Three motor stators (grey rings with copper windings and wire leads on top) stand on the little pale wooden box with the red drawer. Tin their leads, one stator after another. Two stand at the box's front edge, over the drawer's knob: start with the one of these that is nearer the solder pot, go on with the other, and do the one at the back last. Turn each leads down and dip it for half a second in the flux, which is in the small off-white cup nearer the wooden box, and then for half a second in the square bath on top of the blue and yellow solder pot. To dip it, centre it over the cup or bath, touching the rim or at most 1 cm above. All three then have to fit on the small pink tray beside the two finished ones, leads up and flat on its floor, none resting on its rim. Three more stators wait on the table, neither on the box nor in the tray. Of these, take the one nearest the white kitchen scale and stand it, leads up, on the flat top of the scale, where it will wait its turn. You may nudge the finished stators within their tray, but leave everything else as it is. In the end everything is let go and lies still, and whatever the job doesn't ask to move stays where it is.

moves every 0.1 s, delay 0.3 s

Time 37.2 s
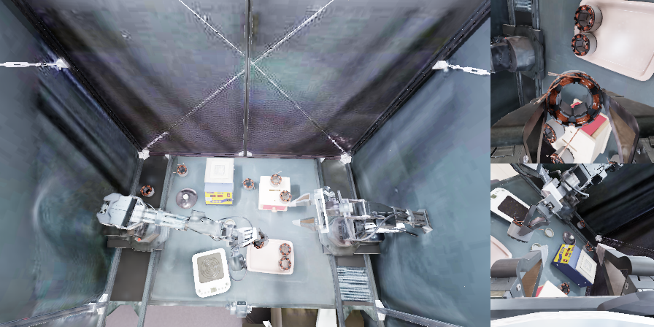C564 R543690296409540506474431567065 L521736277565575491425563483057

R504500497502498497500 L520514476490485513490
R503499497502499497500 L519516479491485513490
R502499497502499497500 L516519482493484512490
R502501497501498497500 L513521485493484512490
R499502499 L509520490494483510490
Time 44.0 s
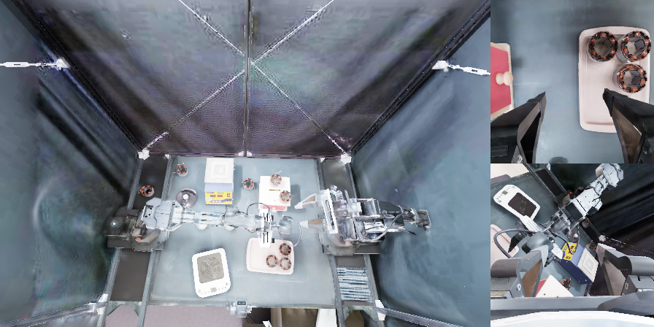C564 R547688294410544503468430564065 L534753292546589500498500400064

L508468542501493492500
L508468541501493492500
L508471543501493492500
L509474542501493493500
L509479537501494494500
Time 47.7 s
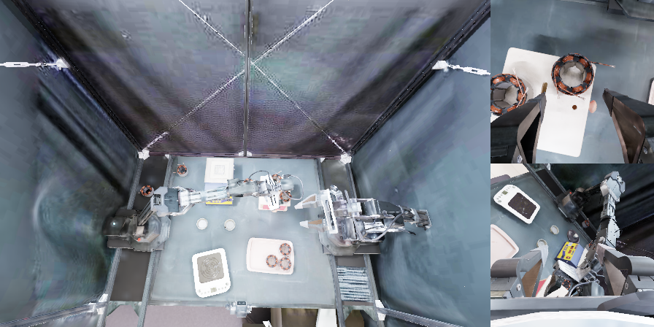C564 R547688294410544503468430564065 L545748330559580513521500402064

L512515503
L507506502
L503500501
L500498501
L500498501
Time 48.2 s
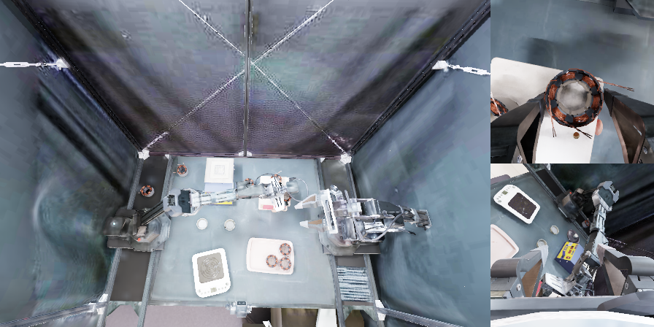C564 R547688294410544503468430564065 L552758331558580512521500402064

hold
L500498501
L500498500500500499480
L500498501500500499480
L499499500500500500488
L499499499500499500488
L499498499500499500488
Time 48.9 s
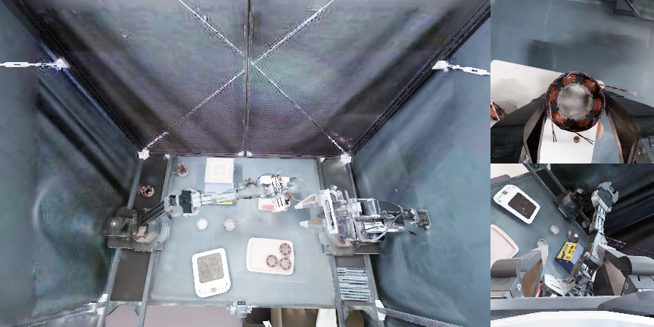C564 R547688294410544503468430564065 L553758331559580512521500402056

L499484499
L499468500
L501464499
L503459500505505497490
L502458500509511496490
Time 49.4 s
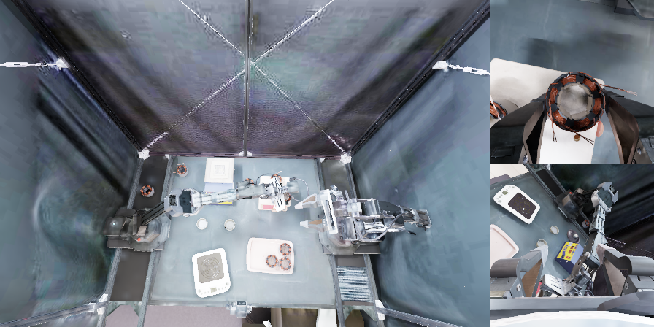C564 R547688294410544503468430564065 L552757331558581512521500402057

L500455498513515496490
L498445495514516494490
L493445491514517494490
L488449488514517494490
L484460483514518495490
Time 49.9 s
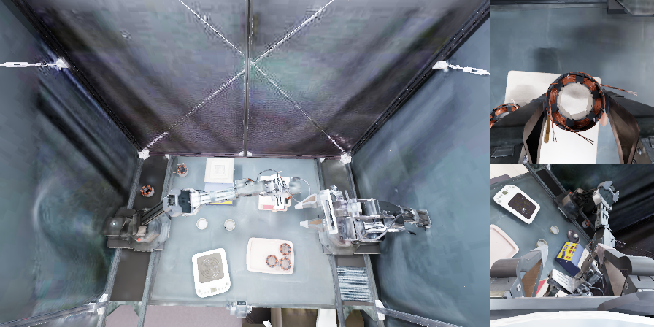C564 R547688294410544503468430564065 L551747332559580513507511401057

L482464479514518495490
L479470475514518495490
L478473474514518494490
L477476476514517495490
L477479476514517495490
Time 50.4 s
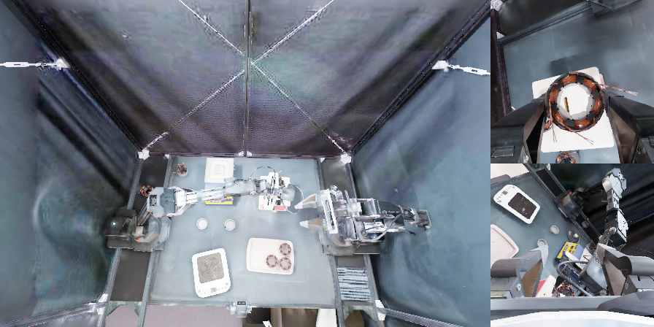C564 R547688294410544503468430564065 L545734328565575513481533408057

L476479477514517495490
L476480476514517495490
R488506501 L476481477514516495490
R476513502 L477482476514516496490
R467520502 L477483476515516496490
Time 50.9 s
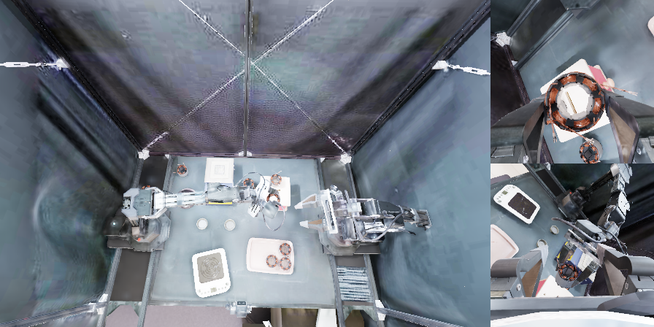C564 R547688294410544503468430564065 L534727319572569511459554426057

R464523502 L476484477515516495490
R465522502 L477485477514516495490
R465523503 L477485477514516495490
R469521502 L478488477514515496490
R472518501 L479489478514515496490
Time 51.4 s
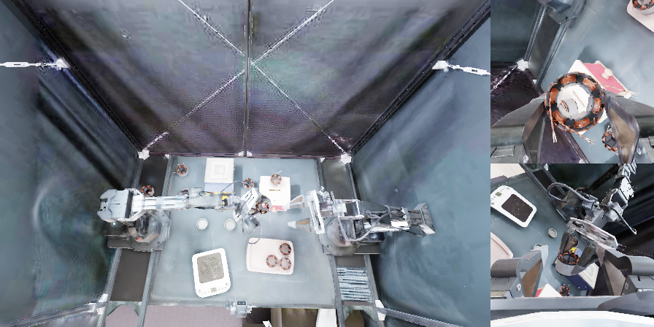C564 R534693295410543503469430564065 L521721310578562508446573458057

R477516501 L481491480515515496490
R480514500 L484492482515514496490
R483511500 L487494484515514496490
R486509500 L489495485515514496490
R488506500 L491496488515513495490
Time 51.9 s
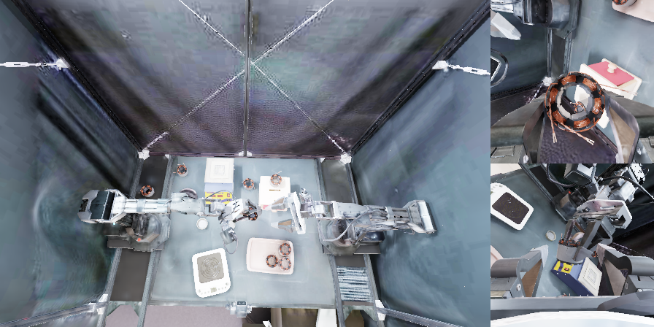C564 R523700295410544503468431565065 L512716303582557504444582488057

R490503500 L493497489515512495490
R494499499 L496498491509508497490
R495498499 L497500491509507497490
R495498499 L497500491512509497490
R496497499 L499501492510507498490
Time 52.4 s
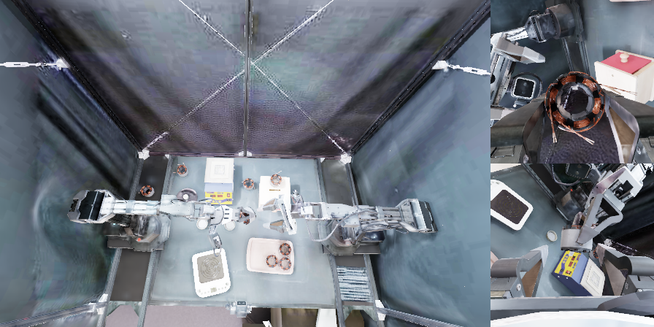C564 R516705296411546504467431565065 L507713299586551501450584521057

R496495499 L499500493510507497490
R496496499 L499501493514509496490
R495495499 L499500493517511496490
R496495499 L499500493517511496490
R498495499 L500503494509506498490
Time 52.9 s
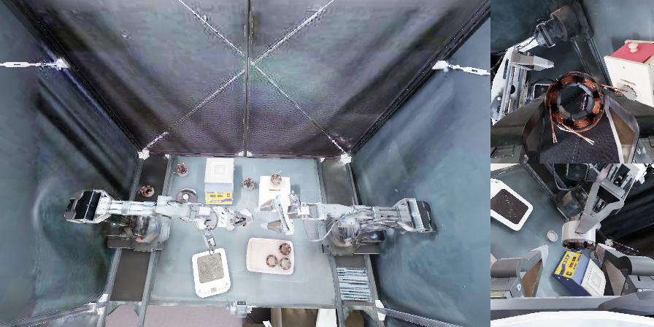C564 R514707296411546503467431565065 L505712297589546500459580545057

R500494499 L502504496502502499490
R500493499 L502504496
R501493499 L503503496
R501492499 L503503496
R501494500 L503503496
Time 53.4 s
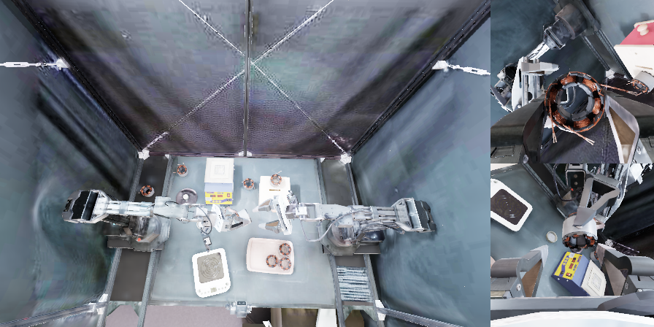C564 R513708296411546503467431565065 L504712297591542499467573560057

R501495500 L503504496
R501496499 L502503498
R501498500 L502504500
L502503500
L501502500
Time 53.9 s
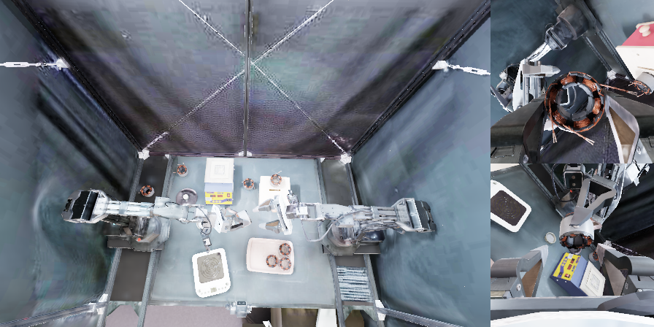C564 R513706296411545503468431564065 L504711296591542498467573560057

hold
hold
hold
hold
hold
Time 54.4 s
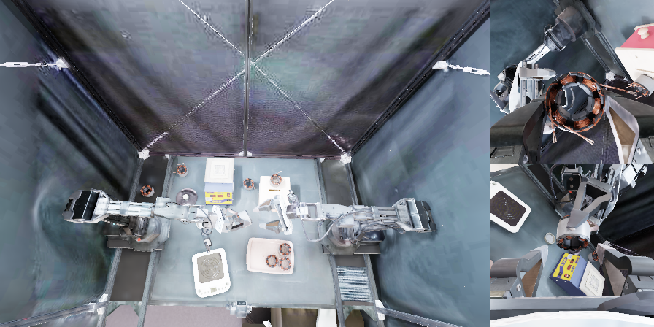C564 R513706296410544503468430564065 L504712296590543498467573559057

hold
R489505500
R479510501501500501500
R471513502
R469514501
R475511501
R480508500
R489504500
R495501500
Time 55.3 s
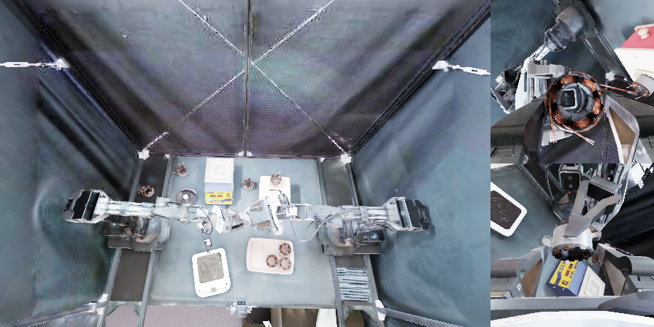C564 R504710296410544504468430564065 L505712295590543498467573559057

R498500500
hold
hold
hold
R499500500499500500479
R500500501500500500479
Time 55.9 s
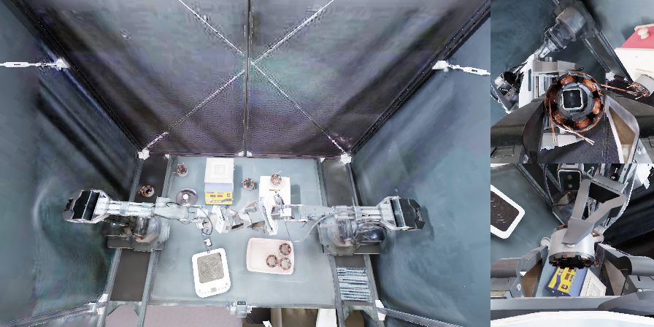C564 R500712296410543504468430564065 L505712295590543498467573559057

R500501500500500500488
R500501501500500500488
R499500501500500500488
L500500500501500500514
L500499500501500500509
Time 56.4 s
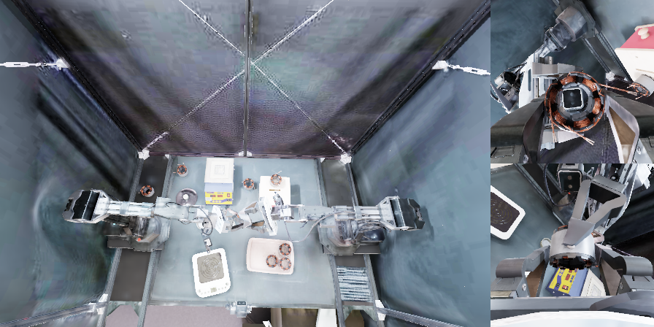C564 R500712296410543503468430564057 L505712295590543498467573559057

L500499500500500500507
R501498500
R501498500
R501498501 L500502501
R509503501502499500490 L486495501
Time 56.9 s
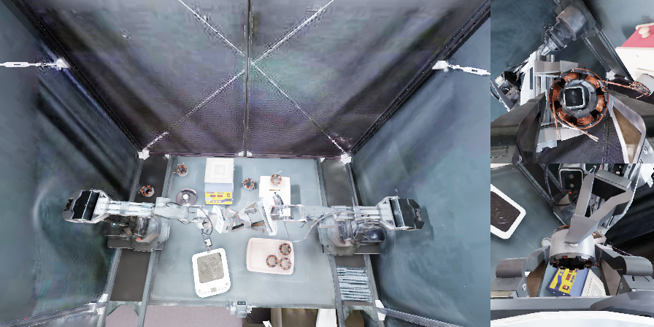C564 R500712296410544503468430564057 L505712295591542498467573559064

R517507500504498499490 L473488501
R519508500504498499490 L471488501
R514516503510496497490 L470492502
R510520505516493496490 L469498503500500502500
R503524506519492496490 L467497506501499501500
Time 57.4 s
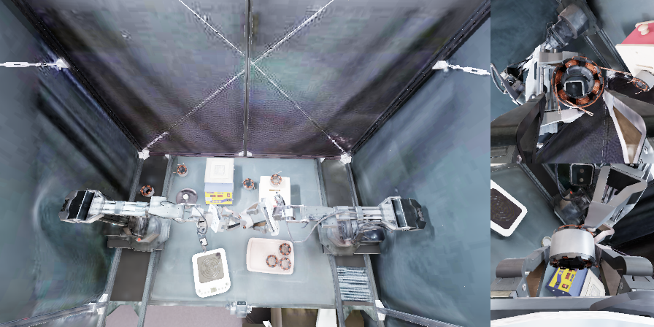C564 R503714295410544503466428561057 L499706296591541498468574559064

R497525507519492496490 L468498507
R492528507519491494490 L470500510500497501500
R490529507519490493490 L472502512500497501500
R488526507519490494490 L475505512500496502500
R485522508518490495490 L478506511500497502500
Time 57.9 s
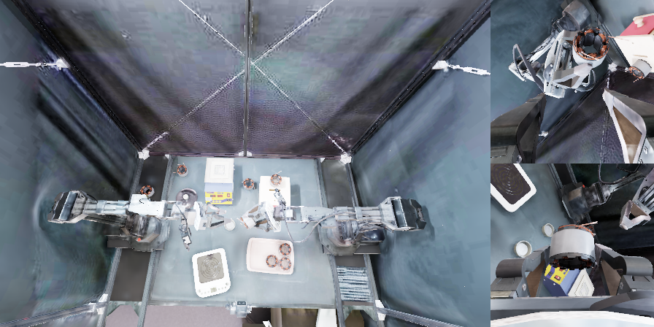C564 R504721296412548504457418537057 L487701296592539498470574560064

R483517507518490496490 L482507509500497502500
R483516508518490496490 L484508509499497502500
R483516507518489496490 L487510508499497503500
R482516507518488496490 L488510508499497502500
R483516508518488496490 L491512507500498502500
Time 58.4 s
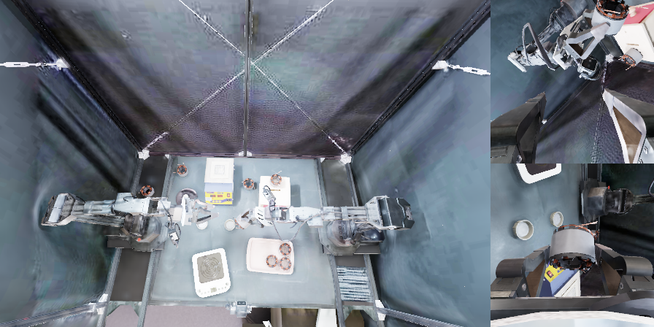C564 R499734298417556504444417503057 L476697300593536502470575559064

R483517507517488496490 L492512506500498502500
R484516507517488497490 L494512506500498502500
R484517507517488497490 L495511505
R485517507516488496490 L496511505500498502500
R486518506516487496490 L497513505500498503500
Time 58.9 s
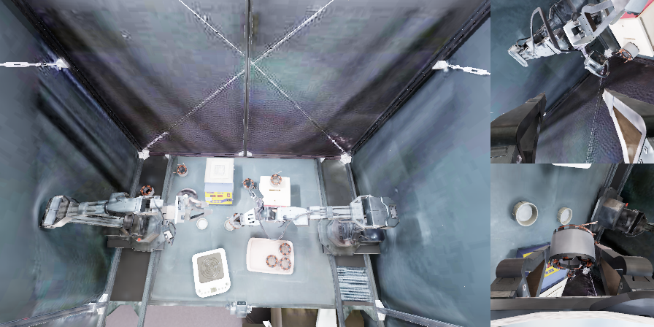C564 R492744300421561504441426467057 L471695302594533504471576559064

R488518506516487496490 L499514504499498503500
R489518506516487496490 L501514503499499504500
R490518505516487496490 L502514502499499504500
R491519505516486496490 L502514503500499504500
R492518504515485497490 L502513503500499503500
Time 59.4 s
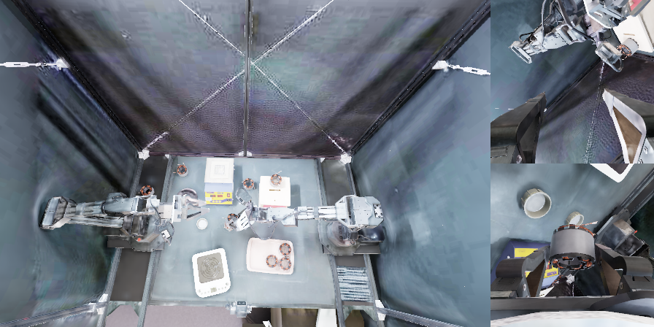C564 R486755302426567504446444437057 L469695303595532505472576559064

R494520503514486496490 L502513502499499503500
R495518503514486497490 L502510502
R496515503514486497490 L501508502
R497512502514485497490 L501505501
R498510501514485497490 L500502501
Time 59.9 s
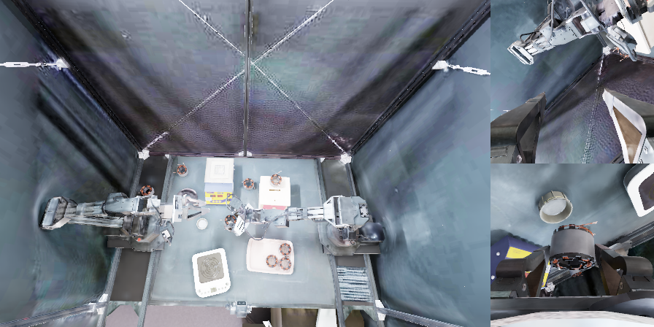C564 R484767303431572504461467414057 L469696303594533505470576558064

R498503501508491498490
R498502500508491498490
R499502500510488497490
R499500500508491498490
R499500499505494499490
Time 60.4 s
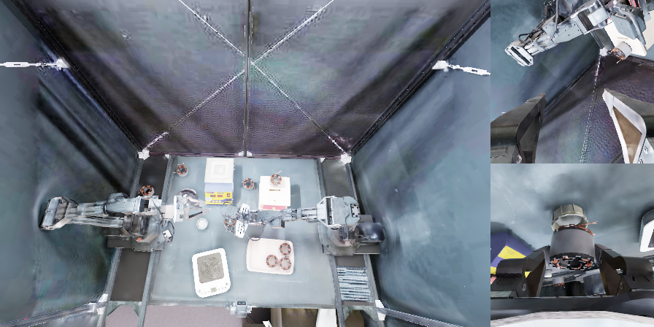C564 R484775303435576503480487403057 L470698304594535506469575558064

R498501500504495500490
R498499499503496500490
R497497499
R497497499
R498498500
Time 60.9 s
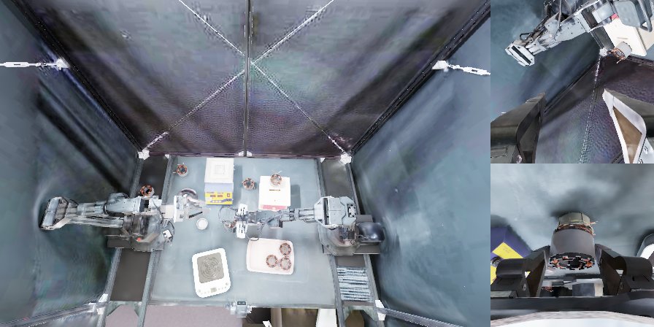C564 R484778304438578503493499400057 L470698304594534506469575558064

R498498500
R499499499
R500498500
R500497499
R500498499
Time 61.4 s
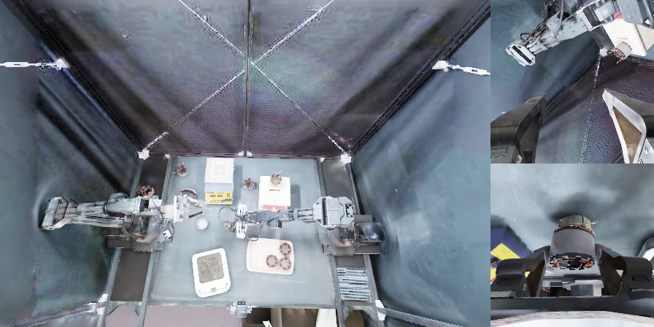C564 R484779304437577504494500400057 L470698304594534506469576558064

R501498499
hold
R500498499
R500498499
R501498499
R500498500
R500498500
hold
hold
R500498500
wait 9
R500477501
R500455502
R495440514500503502490
R490433525500505503490
R489438541501508502490
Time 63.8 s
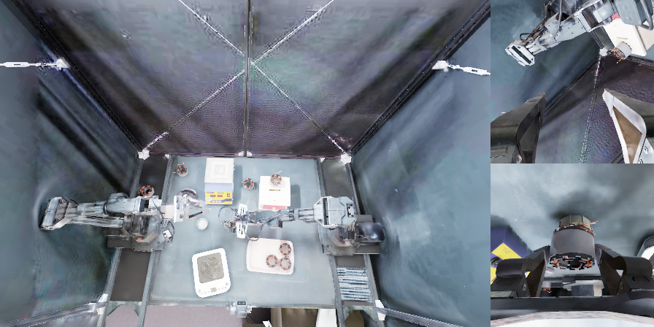C564 R485775304439579503493499400057 L470698304594534506469575558064

R489444551501510502490
R487448558501511502490
R486452560500512502490
R487468556500510502490
R488486551500509501490
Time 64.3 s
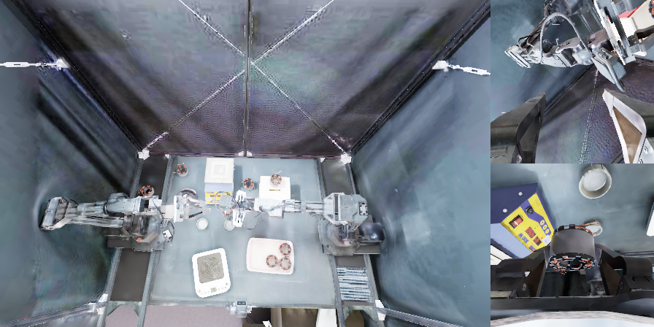C564 R481753316439578509485499401057 L470698304594534506469575558064

R488496546500508500490
R490498533501505500490
R491500534501505500490
R490501538501506500490
R489500546500507501490
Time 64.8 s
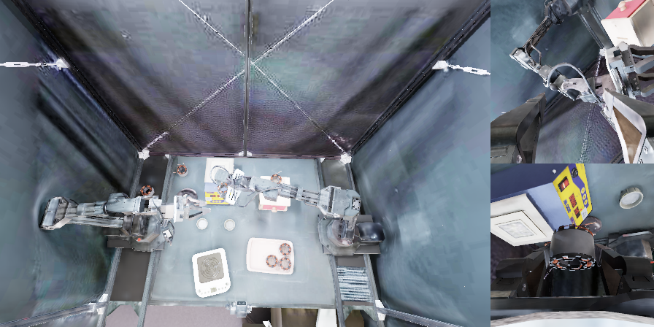C564 R477742336439578517471499404057 L470698304594534506469575558064

R492500538500506501490
R493500539500506501490
R491501539501506500490
R489501543501506500490
R492500536501505501490
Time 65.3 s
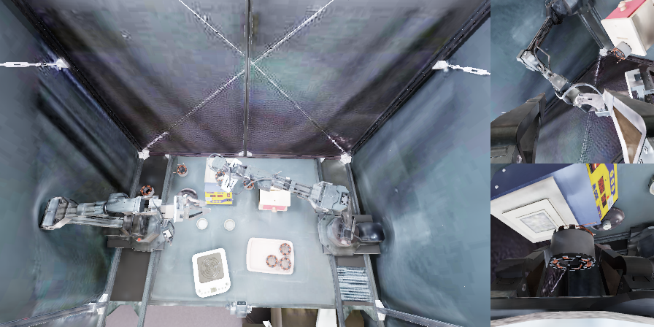C564 R473742352441578522463499407057 L470698304594535506469575558064

R495510530500504501490
R495517524500503501490
R495520521500503501490
R495516519501503501490
R495510517
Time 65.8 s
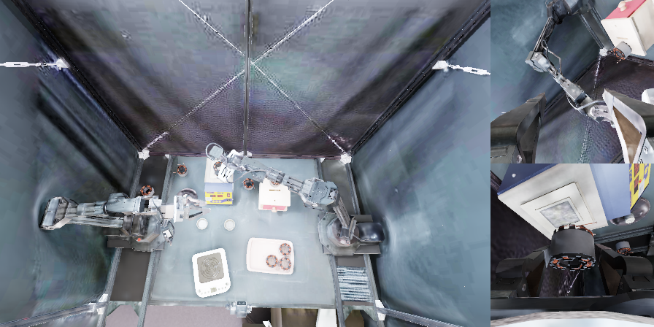C564 R471744363443578526458499409057 L470698304594534506469575558064

R497509513
R498507510
R499508508
R500511506
R501514507
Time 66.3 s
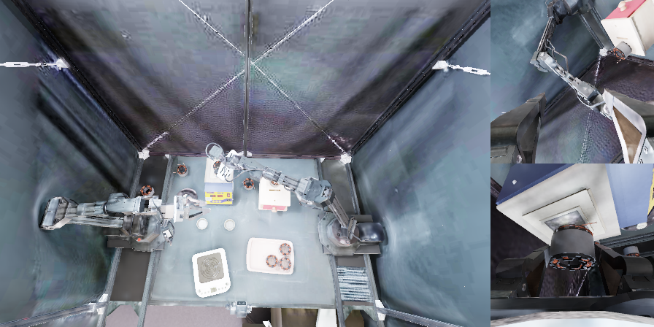C564 R469751367444578527456499410057 L470698304594534506469575558064

R502514507
R502512506
R501509506
R501507506
R502506506
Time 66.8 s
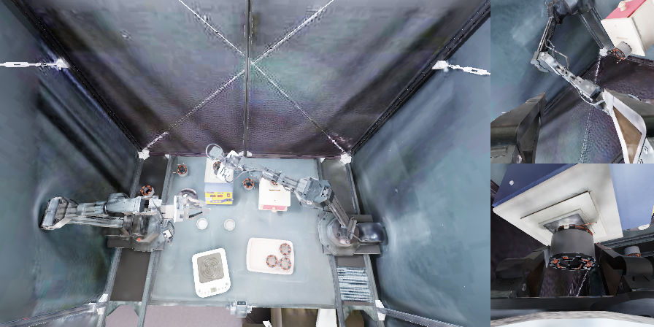C564 R469754368443577527456499410057 L470698304594534506469575558064

R502504506
R502505505
R501503506
R502503506
R501502504
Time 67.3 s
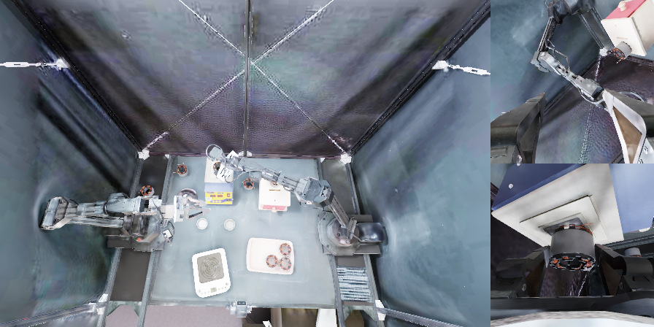C564 R469755368443577527455499410057 L470698304594534506469575558064

hold
hold
hold
hold
hold
